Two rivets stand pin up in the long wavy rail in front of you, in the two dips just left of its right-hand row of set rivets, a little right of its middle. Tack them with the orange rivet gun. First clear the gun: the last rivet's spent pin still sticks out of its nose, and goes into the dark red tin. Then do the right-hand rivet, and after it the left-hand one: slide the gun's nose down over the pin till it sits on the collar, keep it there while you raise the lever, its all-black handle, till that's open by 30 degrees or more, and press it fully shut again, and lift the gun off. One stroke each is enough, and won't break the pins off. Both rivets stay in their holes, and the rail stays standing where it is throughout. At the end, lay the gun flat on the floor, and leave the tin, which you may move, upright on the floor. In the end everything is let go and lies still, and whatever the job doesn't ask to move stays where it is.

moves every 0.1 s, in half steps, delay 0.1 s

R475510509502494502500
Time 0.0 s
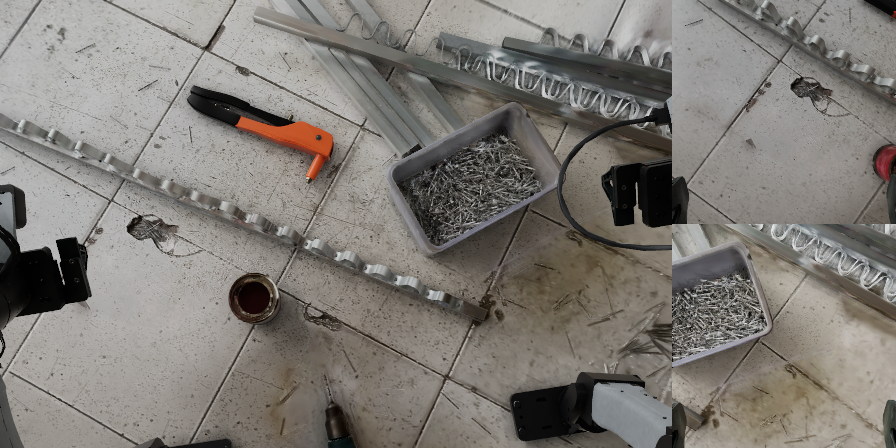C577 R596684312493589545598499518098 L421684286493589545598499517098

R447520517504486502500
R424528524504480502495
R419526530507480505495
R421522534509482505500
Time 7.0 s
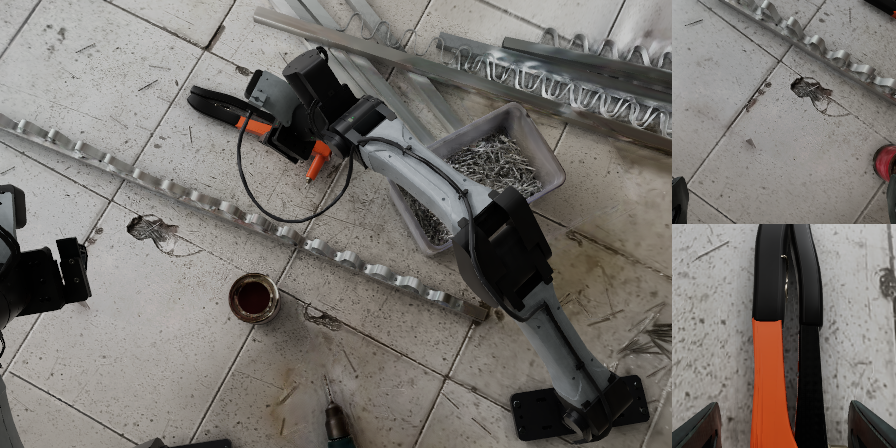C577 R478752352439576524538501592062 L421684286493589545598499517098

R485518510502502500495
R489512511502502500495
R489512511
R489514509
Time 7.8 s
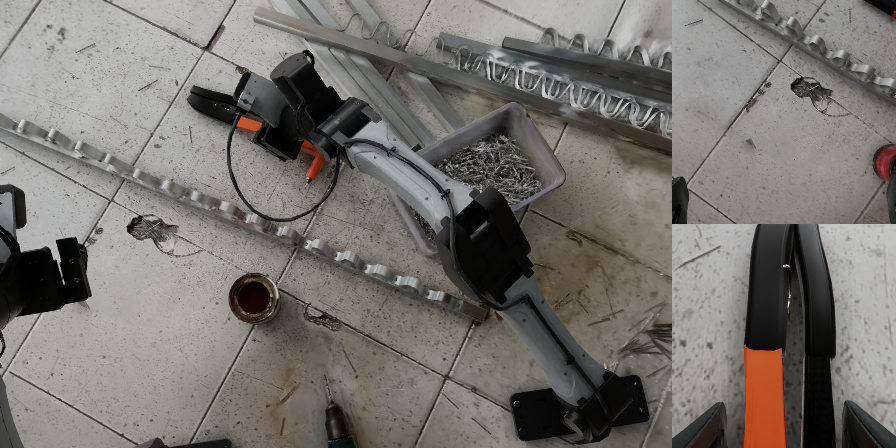C577 R473756355438574525537500593058 L421684286493589545598499517098

R504510499497504496500
R504508499497504496500
R506508497497504496500
R506508497497504496500
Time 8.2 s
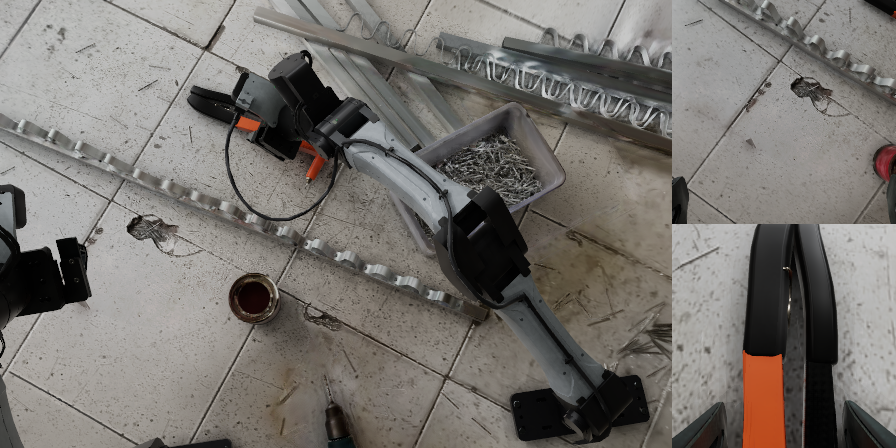C577 R473757355438574525537500593058 L421684286493589545598499517098

R506508497
R504506499
R502506498
hold
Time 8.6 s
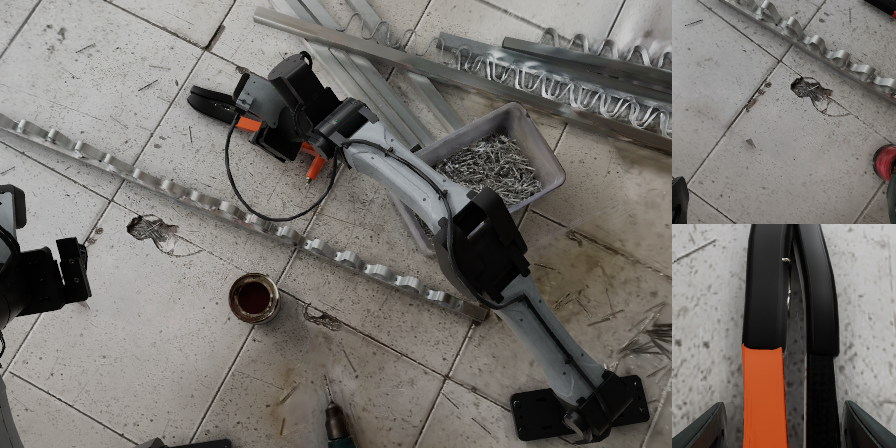C577 R473757354439576525539501592058 L421684286493589545598499517098

hold
hold
R500500500500500500460
R500500500500500500460
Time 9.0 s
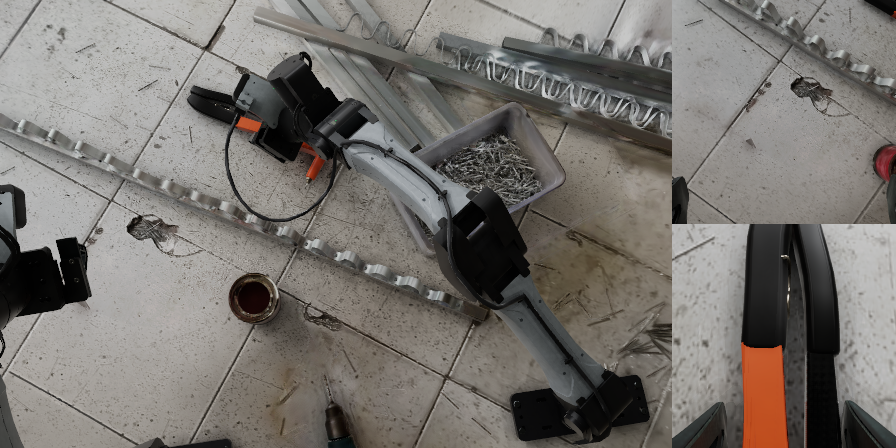C577 R474757355440576526539500592039 L421684286493589545598499517098

R500502498500498500461
R500500498500498500464
R498500498500500500464
R498500498500500500464
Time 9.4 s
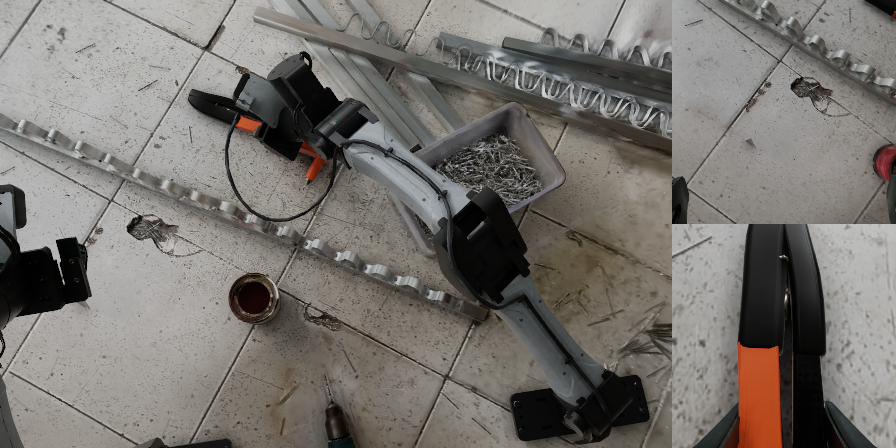C577 R474757355440576526539500592037 L421684286493589545598499517098

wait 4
R503482494500500502490
R507462491
R514434486497500506490
R519406480495500505490
R519398480497500506490
R518372484501498510490
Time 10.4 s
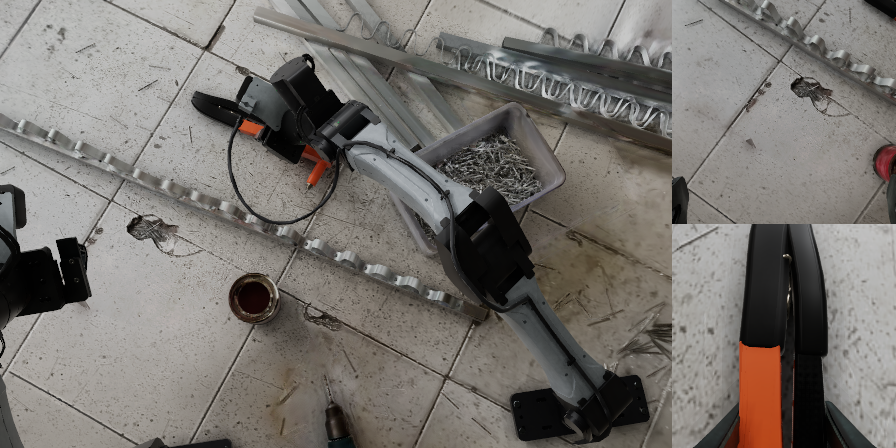C577 R476757352441578523539503592037 L421684286493589545598499517098

R518346486504498515490
R509350495508498517490
R499354508512498520490
R488352517517498524490
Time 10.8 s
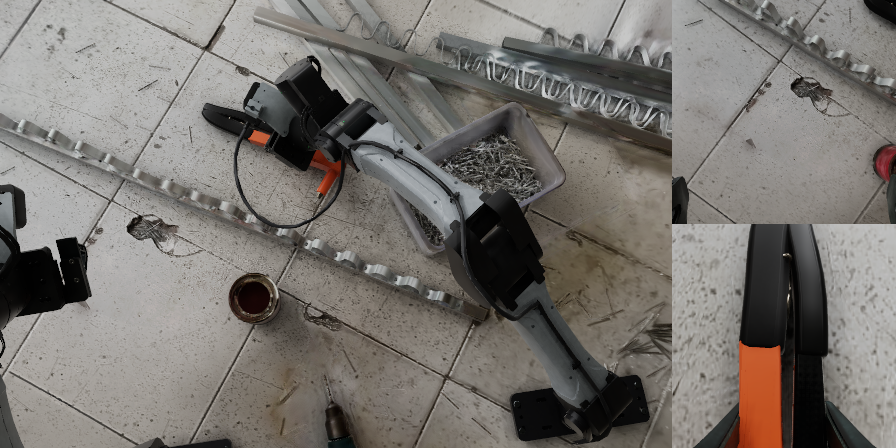C577 R480754347445582518540507591037 L421684286493589545598499517098

R485358520519498525490
R483356522521498527490
R481354524521498527490
R481354524523498527490
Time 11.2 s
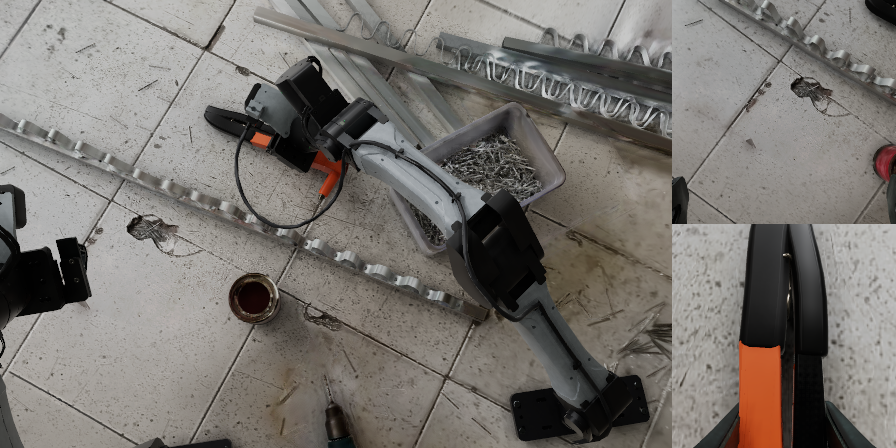C577 R480754346446582517540508591037 L421684286493589545598499517098

R481356526523496527490
R481356526523498527490
R488334517522496529490
R490354515521496525490
R501360504516496520490
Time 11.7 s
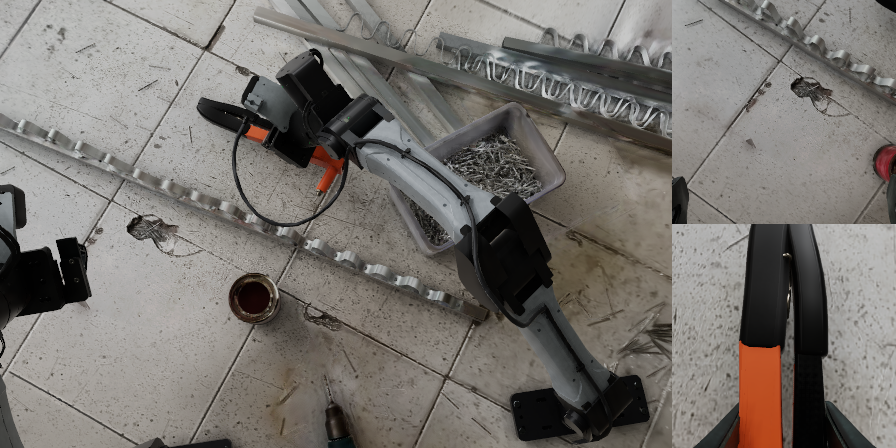C577 R479741347439577520538506592037 L421684286493589545598499517098

R512392500510498515490
R523406491507496511490
R532404484505496509490
R533400480505496509490
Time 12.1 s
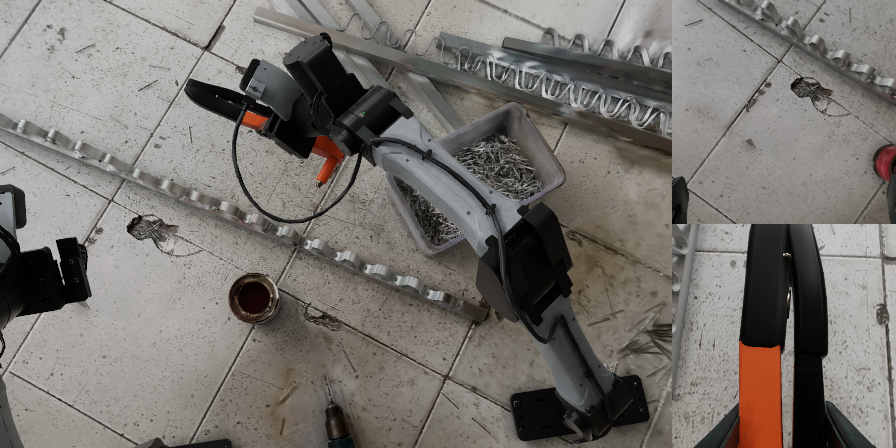C577 R480729345435573521537507593037 L421684286493589545598499517098

R516392468509492511490
R502394454509490511490
R493406449509488511490
R473434440507486509490 L500500500500500500492
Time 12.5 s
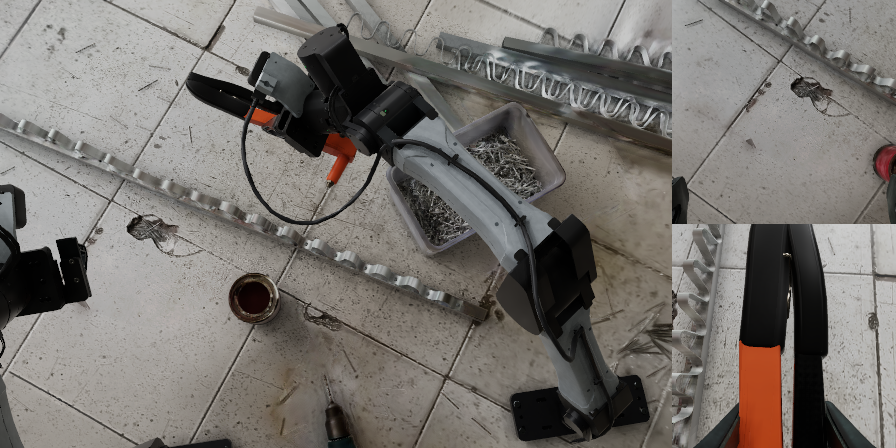C577 R483715342432570521535506593037 L421684286493589545598499517098

R451460429505484507490 L500500500500500500492
R434478421503484504490
R449484441503488504490
R452486449505490505490 L500500500500500500490
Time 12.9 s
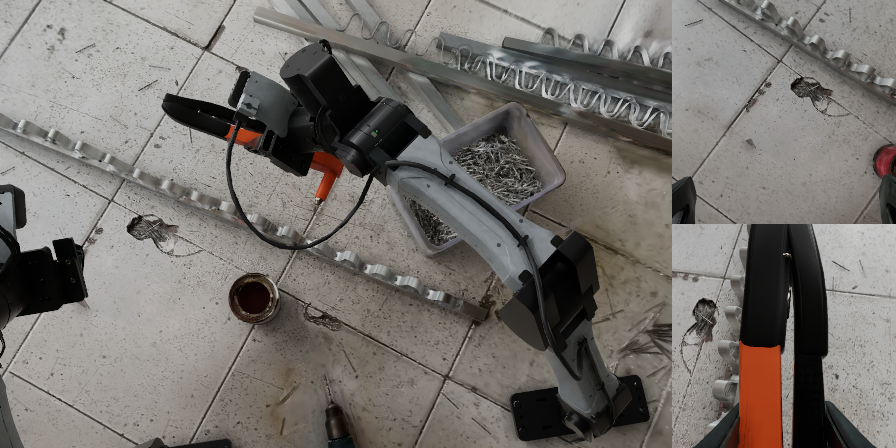C577 R474712330429569515526506596037 L421684286493589545598499517091

R451486457505494505490 L500500500500500500490
R443488456507494505490 L500500500500500500494
R455488476507498505490
R444494469509496505490 L500500500500500500490
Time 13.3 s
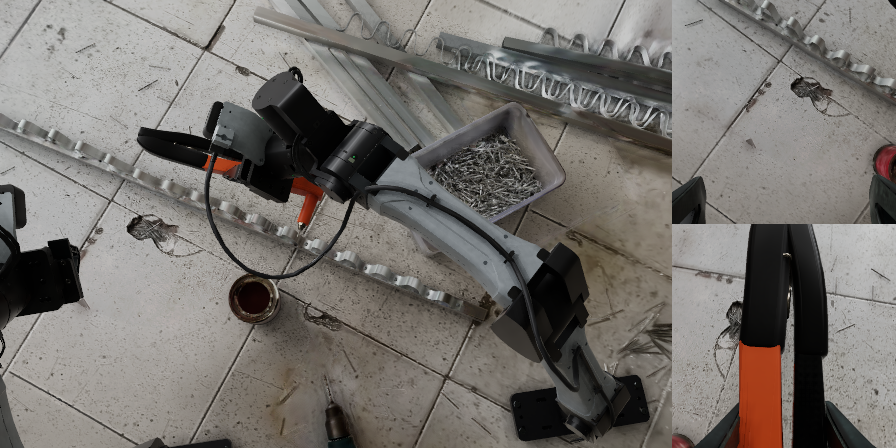C577 R468712321428569511521506598037 L421684286493589545598499517080

R436504467513494506490 L500500500500500500490
R428516466516494504490 L500500500500500500494
R426538466520492501490 L500500500500500500494
R425554470524490499490 L500500500500500500495
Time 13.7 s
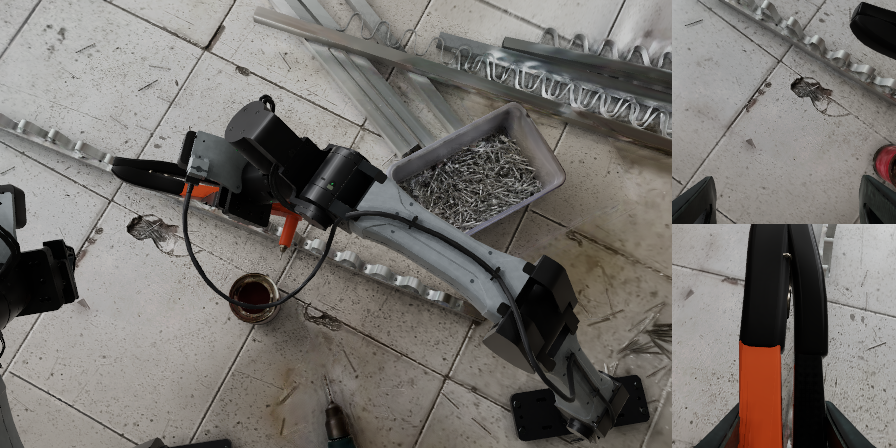C577 R460713312428568509515503599037 L421684286493589545598499517068

R436552480524492499490
R446554493528494500490
R457554503529496498490
R465554508529496498490
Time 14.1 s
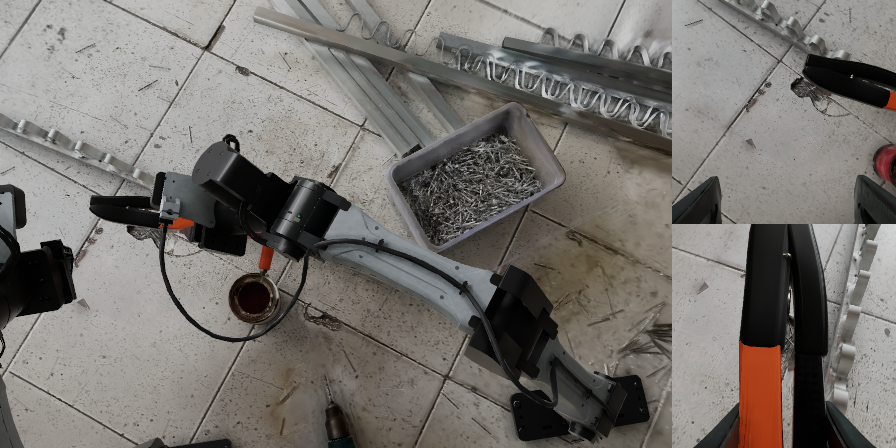C577 R453720305429569509509496600037 L421684286493589545598499517066

R467552508525498497490
R472544511520498499490
R474540511518498498490
R476534511518498500490
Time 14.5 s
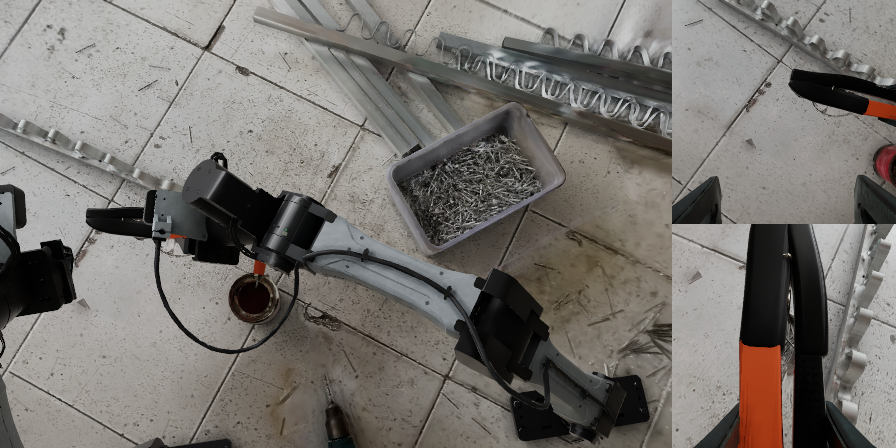C577 R451725304430570512506489599037 L421684286493589545598499517066

R477534509518500500490
R477536507516500500490
R477536505516500500490
R477538507516498498490
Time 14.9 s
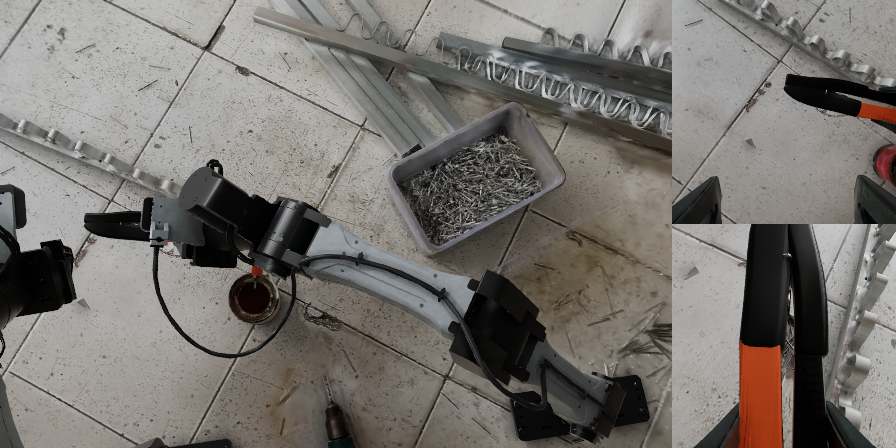C577 R450727303430570513504486599037 L421684286493589545598499517066

R481536510514500498490
R482530512512500500490
R484520514512502502490
R484514514512502504490
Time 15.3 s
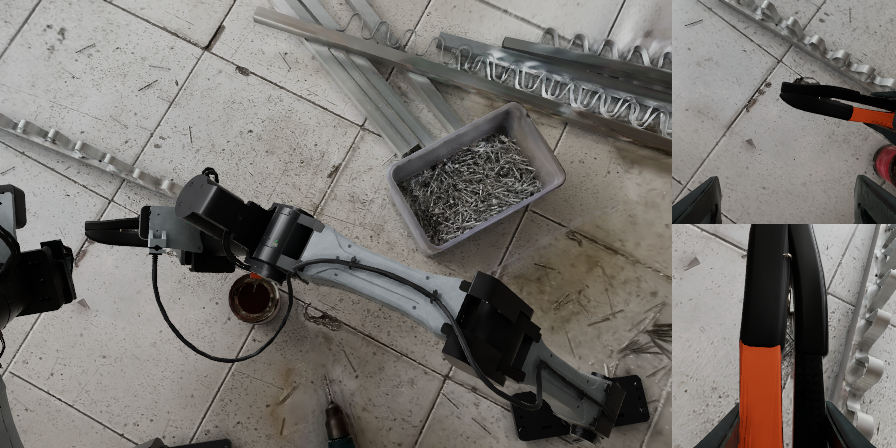C577 R449730303431571513503484599037 L421684286493589545598499517066

R484512514512502504490
R486514514510502503490
R489514511508502501490
R493514507
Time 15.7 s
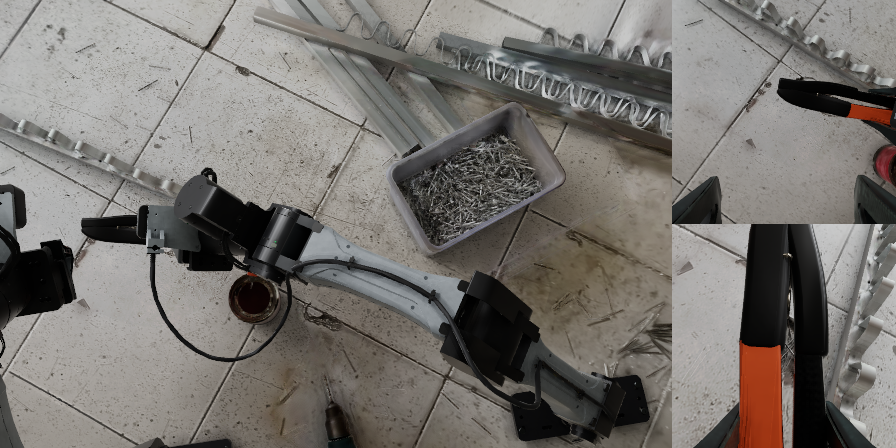C577 R448730304430569516504481598037 L421684286493589545598499517066

R498510504
hold
R498494500
R498494500
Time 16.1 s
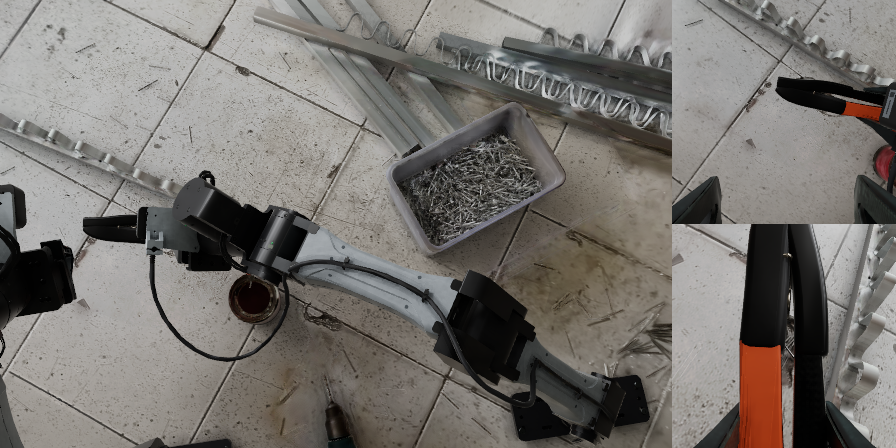C577 R447732304431570517504479598037 L421684286493589545598499517066

R500494500
R500496498
R502496496508500499490
R505498493516500498490
R507500489529502498490
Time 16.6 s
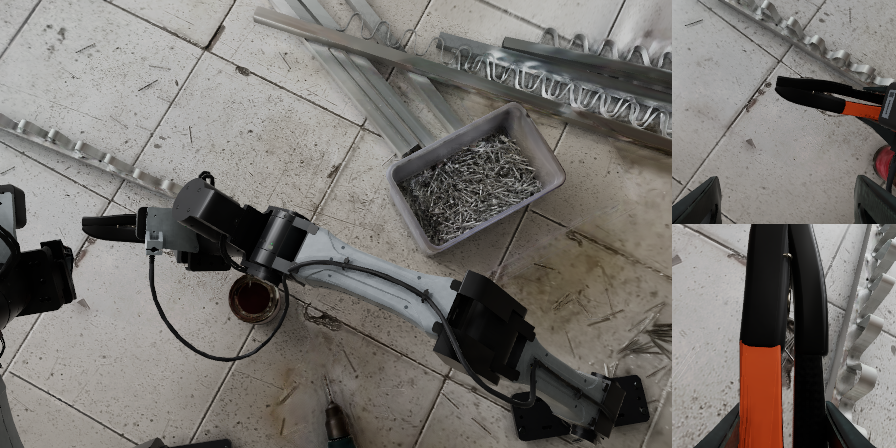C577 R447734304431570519504477597037 L421684286493589545598499517066

R510488487536502499490
R505458493546502502490
R502440500550502504490
R501440504552504505490
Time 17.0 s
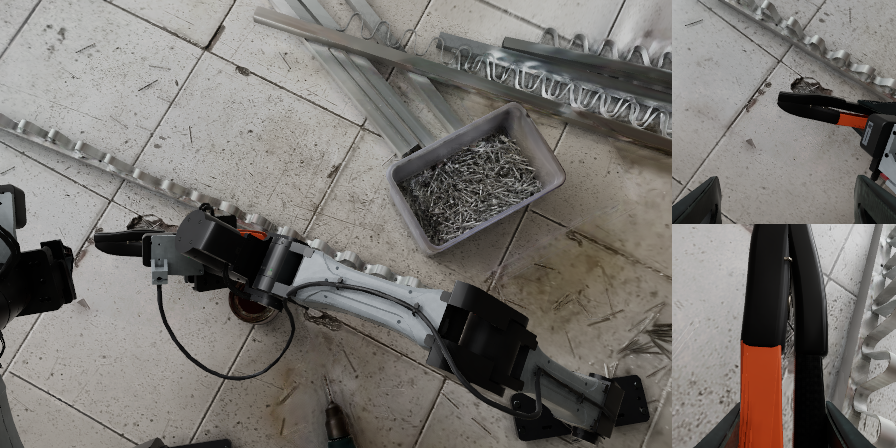C577 R448739300434569529500461592037 L421684286493589545598499517066

R503438508552506505490
R505438509554506503490
R505436509554508503490
R505434509554508503490
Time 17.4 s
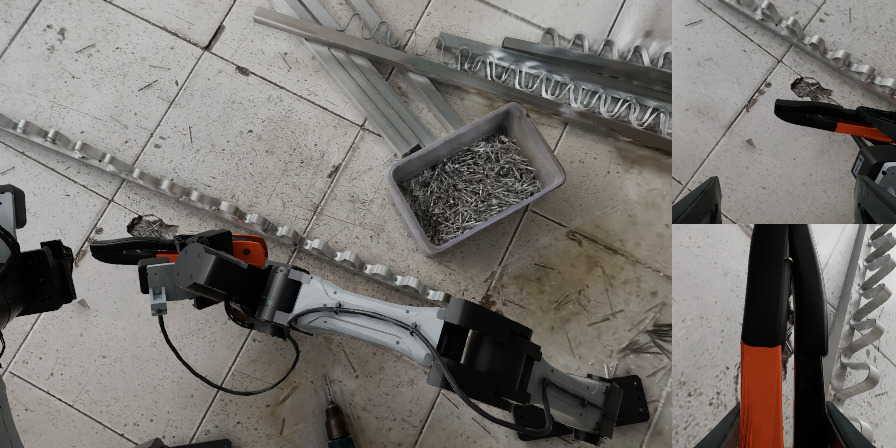C577 R448738298434562543497441581037 L421684286493589545598499517066

R507430509554510503490
R506426513550510504490
R508422515545510508490
R507422521533510510490
